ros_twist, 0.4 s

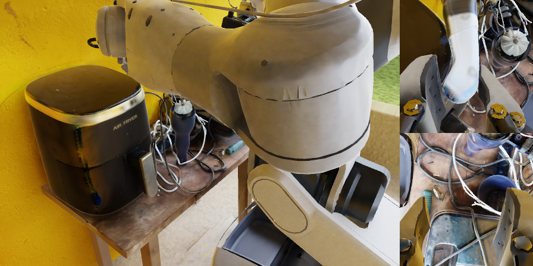R 281 -10 301, 11 64 -76, 97 11 23, 54. L 325 253 375, 61 -62 -49, -72 -70 -2, 27. Camera -204 737 619, 52 -68 -52, -80 -61 0

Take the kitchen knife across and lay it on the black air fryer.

right_twist: {linear: {x: -0.024, y: -0.056, z: -0.128}, angular: {x: -0.05, y: -0.25, z: -0.20}}
right_gripper: {position: 0.053}
left_twist: {linear: {x: 0.029, y: 0.074, z: -0.003}, angular: {x: -0.04, y: -0.02, z: 0.41}}
left_gripper: {position: 0.000}
